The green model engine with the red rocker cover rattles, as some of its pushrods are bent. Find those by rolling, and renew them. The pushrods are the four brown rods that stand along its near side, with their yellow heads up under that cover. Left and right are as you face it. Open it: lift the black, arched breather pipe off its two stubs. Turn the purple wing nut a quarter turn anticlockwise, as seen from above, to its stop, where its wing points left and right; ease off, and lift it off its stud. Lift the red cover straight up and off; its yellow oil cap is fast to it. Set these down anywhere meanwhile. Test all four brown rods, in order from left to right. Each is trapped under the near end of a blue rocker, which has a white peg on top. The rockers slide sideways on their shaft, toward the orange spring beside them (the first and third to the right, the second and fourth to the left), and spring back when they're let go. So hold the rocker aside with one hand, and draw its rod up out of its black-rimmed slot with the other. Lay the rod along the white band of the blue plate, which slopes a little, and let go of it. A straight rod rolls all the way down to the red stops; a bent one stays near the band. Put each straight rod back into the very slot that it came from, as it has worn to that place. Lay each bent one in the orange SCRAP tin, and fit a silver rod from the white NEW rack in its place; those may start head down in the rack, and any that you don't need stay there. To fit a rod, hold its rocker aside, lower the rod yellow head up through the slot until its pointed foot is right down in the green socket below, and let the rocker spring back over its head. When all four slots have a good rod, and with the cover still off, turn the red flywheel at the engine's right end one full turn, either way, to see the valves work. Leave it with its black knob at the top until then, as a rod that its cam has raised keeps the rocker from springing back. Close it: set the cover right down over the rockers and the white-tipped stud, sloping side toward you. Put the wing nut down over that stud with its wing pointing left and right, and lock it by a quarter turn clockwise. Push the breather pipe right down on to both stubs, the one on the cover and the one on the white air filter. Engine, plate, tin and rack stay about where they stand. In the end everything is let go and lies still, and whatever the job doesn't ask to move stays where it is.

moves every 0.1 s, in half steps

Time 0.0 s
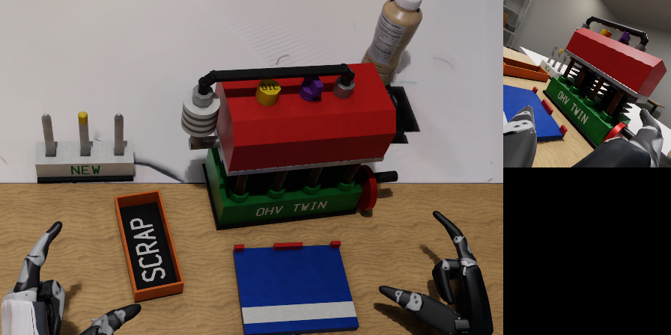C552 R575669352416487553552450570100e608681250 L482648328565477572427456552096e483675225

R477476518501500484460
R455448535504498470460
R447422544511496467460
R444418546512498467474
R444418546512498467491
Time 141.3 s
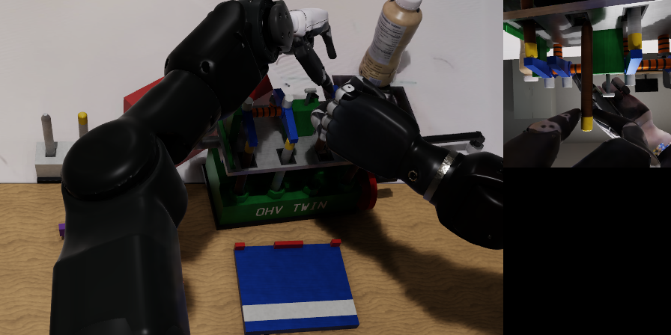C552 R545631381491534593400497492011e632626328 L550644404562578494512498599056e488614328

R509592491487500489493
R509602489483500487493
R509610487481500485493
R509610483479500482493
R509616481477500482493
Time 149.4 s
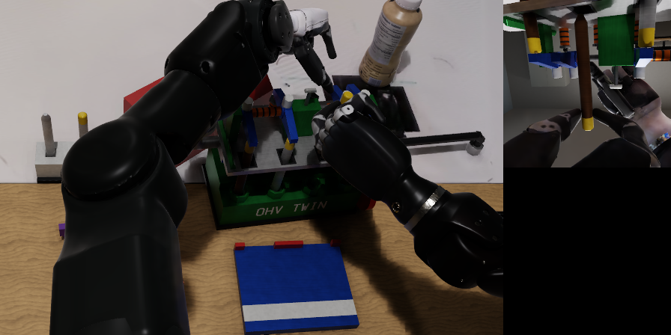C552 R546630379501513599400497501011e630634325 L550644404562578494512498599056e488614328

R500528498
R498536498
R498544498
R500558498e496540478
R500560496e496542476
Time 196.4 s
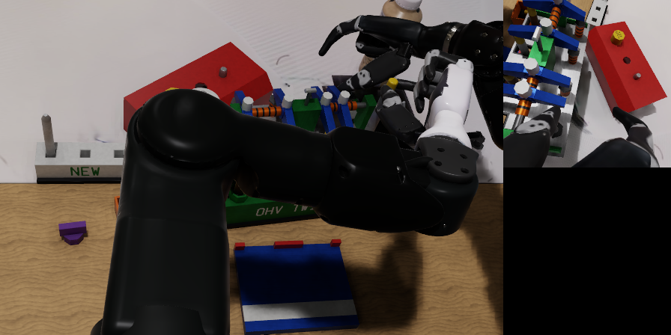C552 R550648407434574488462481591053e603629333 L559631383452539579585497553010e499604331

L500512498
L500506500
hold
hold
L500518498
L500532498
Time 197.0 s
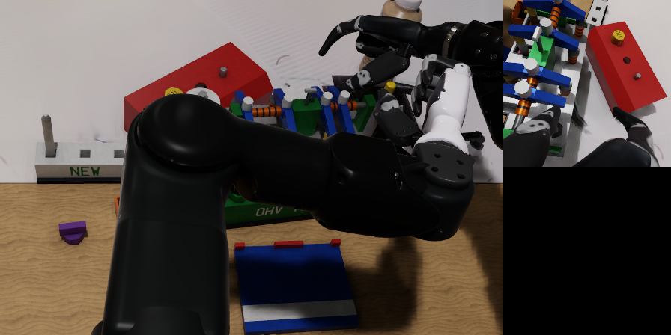C552 R550648407434574488462481591053e603629333 L559633383452539579585496553010e499607330

L500548496
L502552496498502502493
L502560496
L502560496e503562486
L502546496e501556486
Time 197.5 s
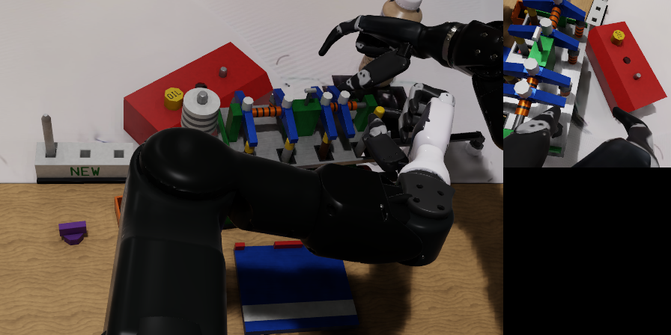C552 R550648407434574488462481591053e603629333 L559644382452538579585497553010e500615329

L500544494
L502536498
L500532498
L500522498
L502518498e501528490
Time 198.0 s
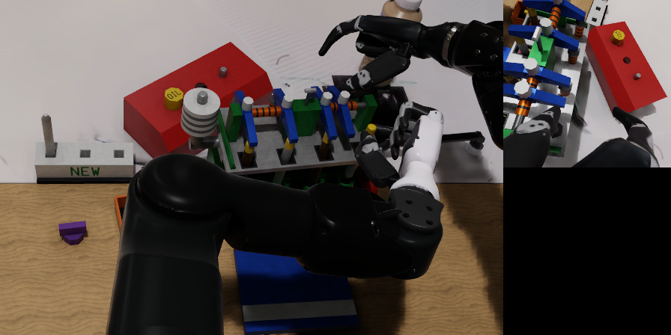C552 R550648407434574488462481591053e603629333 L559650382452539579585497553010e500622327

L502516500498500502493e501530490
L500522498
L498518502496500500493
L498514506496500498493
L496514506
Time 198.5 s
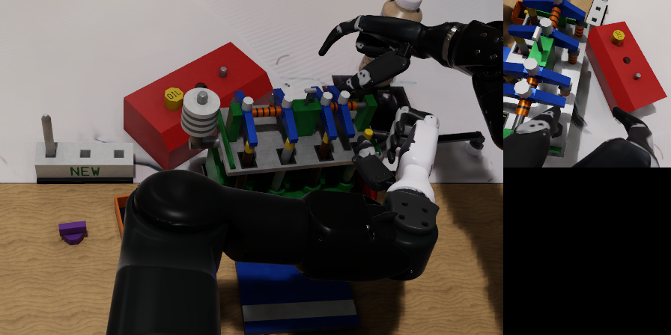C552 R550648407434574488462481591053e603629333 L559654383452541578585498553010e500626326

L496510504
L498506500
hold
hold
L500502498498502500518
L500502500498502500518
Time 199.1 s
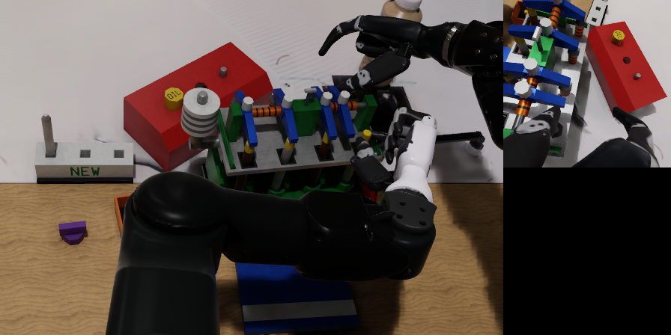C552 R550648407434574488462481591053e603629333 L558654383452542578585499553014e499626326

L498502500500500500511
L500502500500500500505
hold
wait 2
R518498503 L507494492
R537496509 L511490487
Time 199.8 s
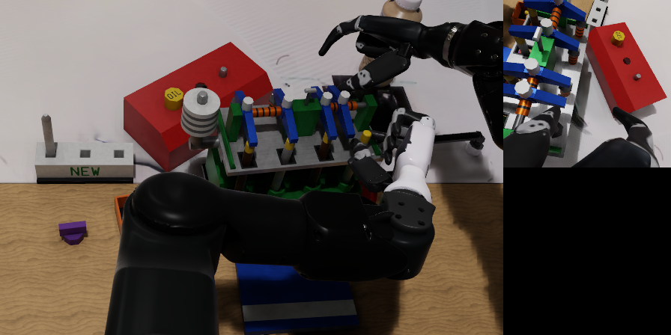C552 R550647407434574487461481590053e604628333 L558655383452542577585499553019e499626326

R553498514 L518484477
R565498519 L524480470
R547474516 L509454483495496486524
R529452512 L490432499488488471524e490486505
R530466504506504494475 L465424517489484465512e471486506
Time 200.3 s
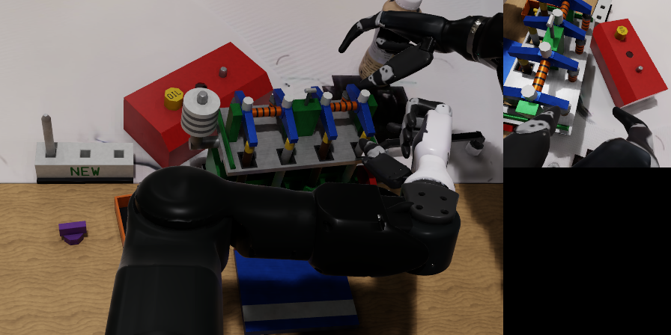C552 R556644408434574485460482590049e607626334 L560646379455552572582492557039e500624326

R542488503513506491475 L450438520488484467500
R546510503507508490490 L461462515494488479500
R550524504505510488500 L456470519494488479500
R552520502509510487500 L446476522488486473500
R546512501507508490500 L450478520494486479500
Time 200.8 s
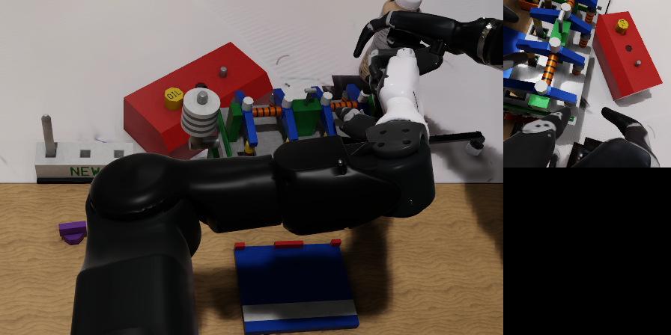C552 R559643407438578492460477589031e611630332 L551637382460566563573482566039e492622327

R546518501507508490500 L446484524493486481500
R546522497509510489500 L444490528488488477500
R544520497507510488500e539518485 L444488530490488479500
R545528493505508488500e539520483 L435496535490484479500
R549528494509508487500 L437506539488482477500
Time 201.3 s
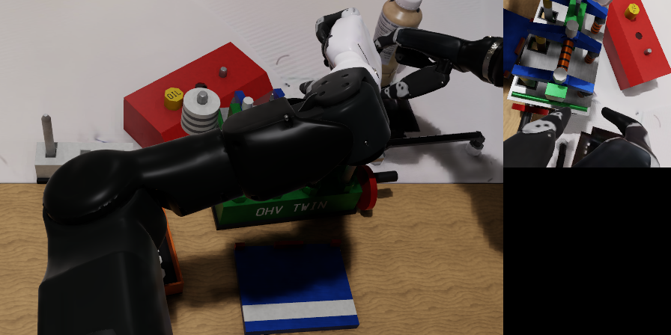C552 R564647403443582498460475588031e616636328 L538634389467579552561476575040e483621326

R544526495507510490500 L443508534489484481500
R543530493507510490500 L441514536489484481500
R545532491509510489500 L441520540486484477500
R543528491507508488500 L443520536487484481500
R543532489507508488500 L443522534487484483500e492512493
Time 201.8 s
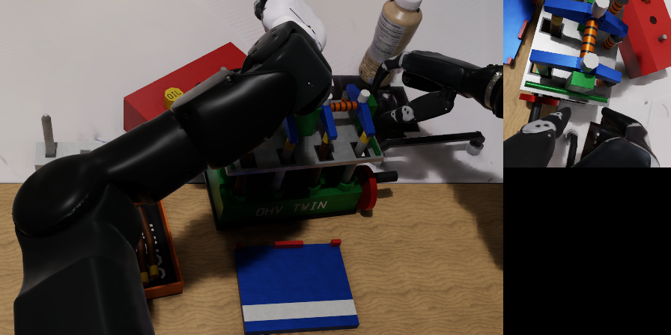C552 R568653399448586504460472587031e620642323 L526638398476589540547475585040e478622324

R541532489507510488500 L445528536484484479500
R539528491505510488500 L454530529485486481500
R537530489507508488500e510532473 L454534525485484483500
R539530485509508489500e508538469 L450540524484484479500
R531528484505506492500 L456536521485486483500
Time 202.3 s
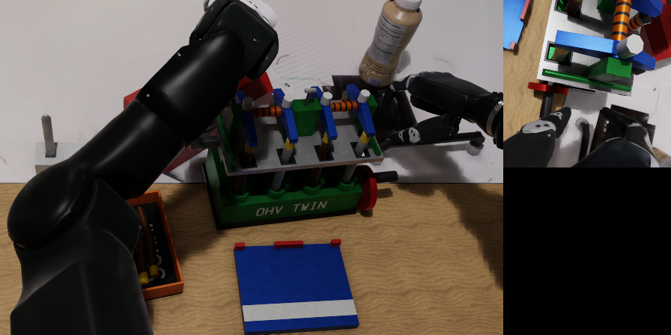C552 R572658395455588512462469587031e622649318 L515645405488596525531480593040e478624323

R529534482505506490500 L455540515485486483500
R533534484509508487500 L451546512484484479500
R531530486507508490500 L457540509487486485500
R533530488505508490500e500530470 L460542505487486485500
R535528491507508488500e494530469 L468542504485486481500
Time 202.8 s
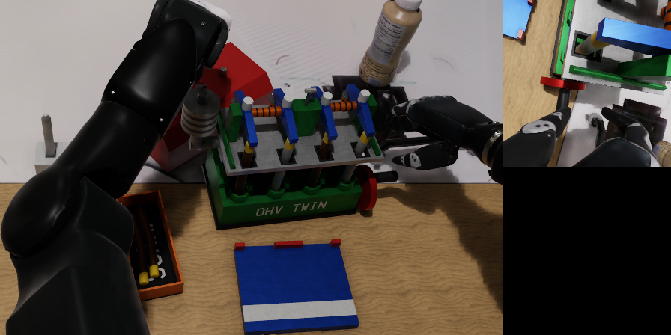C552 R575663391461590517461467586031e623655312 L506653408499599514519486597040e477625323

R525528486505506492500 L468542504485486483500
R523522492502506494500 L480526503493492491500
R524516496503506492500 L488520501495494492500
R526514498505506492500 L490520499493494489500
R524514498505506492500e495516482 L488522499493494491500
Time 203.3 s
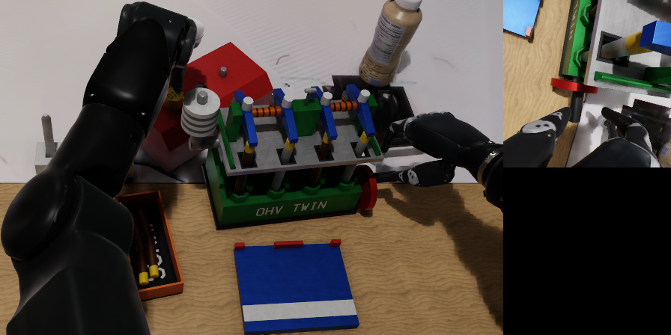C552 R576668388464591521461466585031e622660307 L500660408509599506508493599040e477625323

R526514500503506492500e491516483 L490518499494496494500
R518512497502504496500 L494514500496496494500
R522510500502504494500 L494512500496496494500
R524510500502506494500 L494514500497496492500
R526508502505506492500 L494514500494496494500
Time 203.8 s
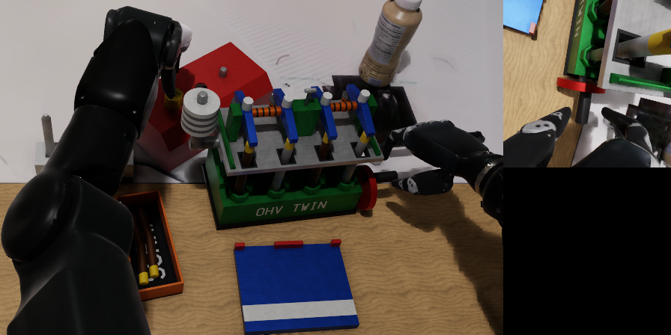C552 R577670386466592522461465585031e620663304 L498664408514599503504497600040e477625323

R524508502502504494500 L496512500496498496500
R524506504502504496500 L502504500
R521502508502504496500e498504496 L504498500
R521502508502504494500e498502498 L504500500
R519500507500506496500 L504500500
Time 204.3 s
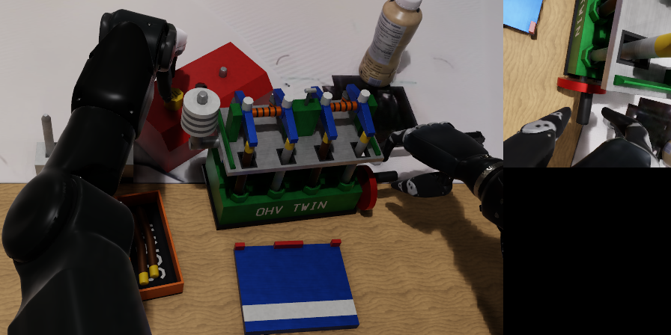C552 R577670386466591523461464585031e619664303 L497665408515599502503498600040e477625323

R522502506500504496500 L504498500
R518500505
R514500505
R508500503
hold
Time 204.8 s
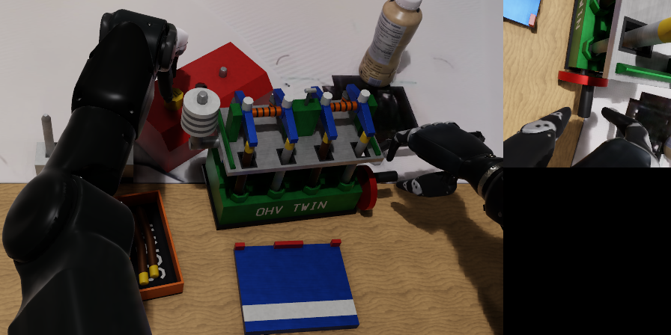C552 R579670386468592524462464585031e620664303 L497665408515599502503498600040e477625323

hold
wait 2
R496516504
R491532507
R492534503
R488524499
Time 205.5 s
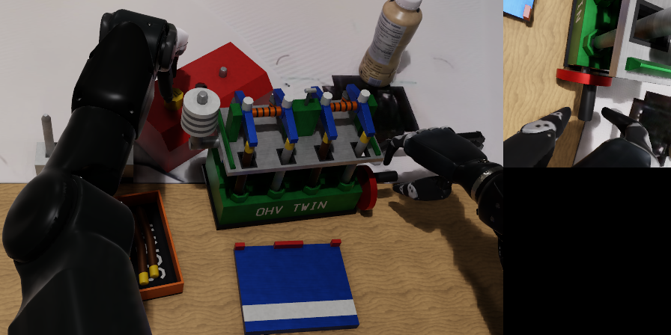C552 R579675388469592524462465585031e619664302 L497665408515599502503498600040e477625323

R490514501
R492510501
R494506500500500500469
R496502500500500500469
R496500500500500500488
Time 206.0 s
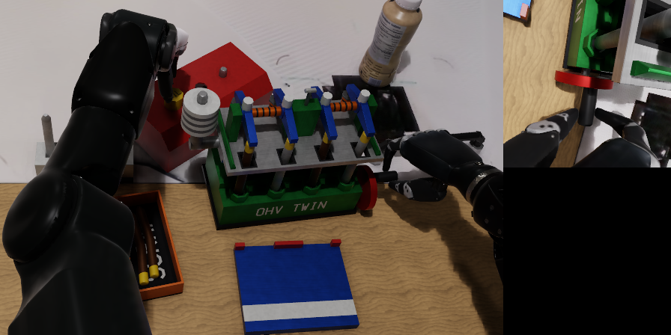C552 R578676388469592524462465586015e619665302 L497665408515599502503498600040e477625323

R494502498500500500488
R496500500500500500488
R494500506
R491498511
R491504515
R491510519
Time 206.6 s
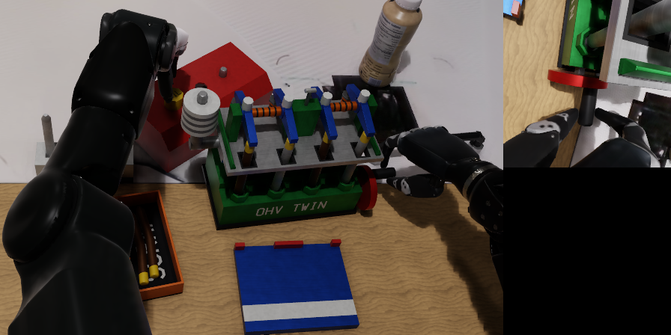C552 R578677390469592525462465586016e618664303 L497665408515599502503498600040e477625323

R491518517
R491524515
R493530510
R496536504
R496534496
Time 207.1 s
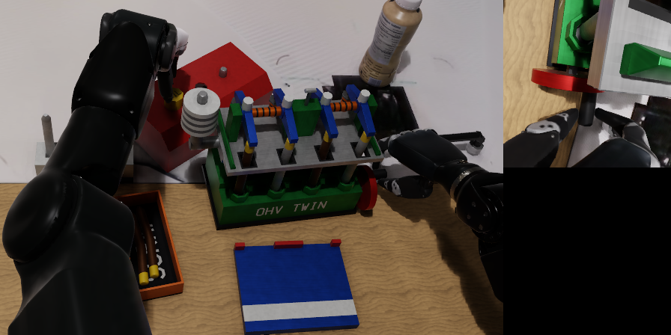C552 R577683393469592525463465586016e616664304 L497665408515599502503498600040e477625323

R497530492
R499526488
R499526484
R502526476
R506524472
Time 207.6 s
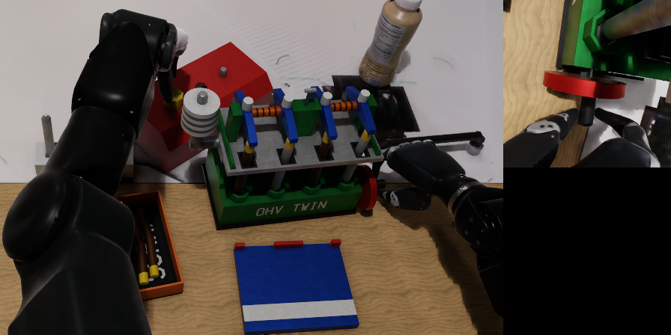C552 R578686391469591526463463585016e617666300 L497665408515599502503498600040e477625323

R506514470
R508506471
R508496471
R508490473
R506482478
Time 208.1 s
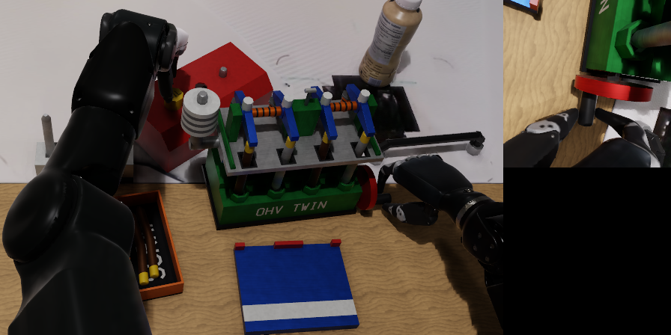C552 R579686385469592525462465586016e619669296 L497665408515599502503498600040e477625323

R503476482
R501468490
R498464496
R498464502
R496466506
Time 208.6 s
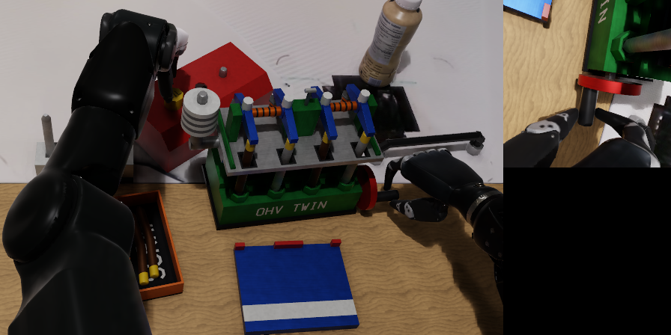C552 R580680383469592524462466586016e620668297 L497665408515599502503498600040e477625323

R495470512
R495472518
R492478521e483492519
R491486519e481494517
R489490517
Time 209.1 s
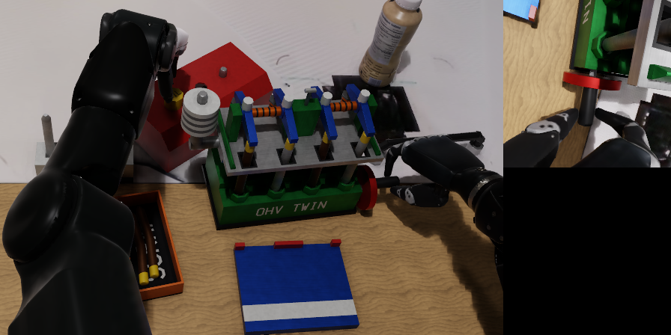C552 R579676386469592524462465586016e618666300 L497665408515599502503498600040e477625323

R491492511
R491496511
R491500513
R491500511
R494500506
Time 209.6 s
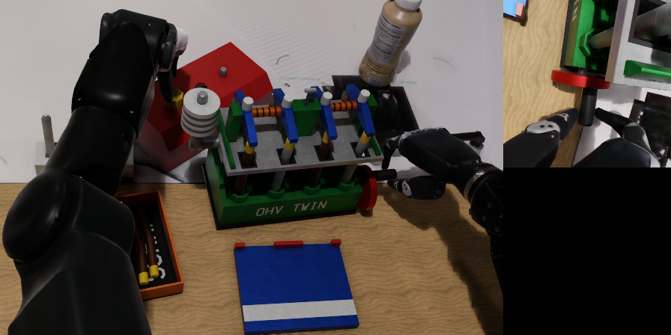C552 R578676389469592524463465586016e617665302 L497665408515599502503498600040e477625323

R496500502
R496500500
R496500500
R496500500
R496498500
hold
R496500500
hold
R496500498
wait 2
R498500500500500500519 L504516500
R498500500500500500519 L506532500
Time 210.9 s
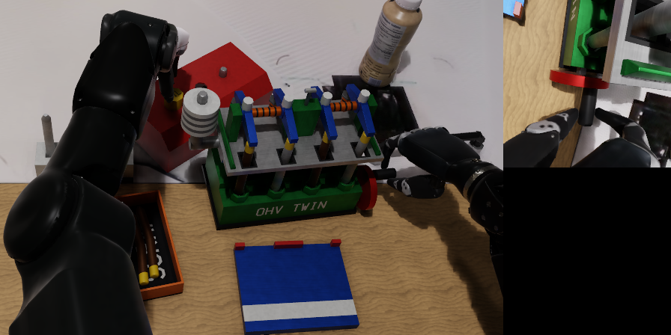C552 R577676389469592524462465586020e617665303 L498666409516599503503497600040e477626323

R502490496500500500511 L506534498
R518480499 L502530496
R524466498 L500518498
R528460498 L500512500
R524466502 L500508500
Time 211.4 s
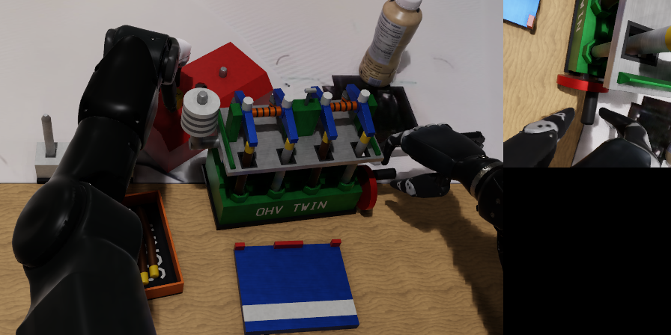C552 R577672387468592523461465585024e617664303 L499670409517599502503497600040e479627322

R520480505 L500504500500500502460
R516492505 L498502500500500502460
R514496505 L498502500500500500479
R514496505 L498502500500500500479
R514496505 L498502500500500500479
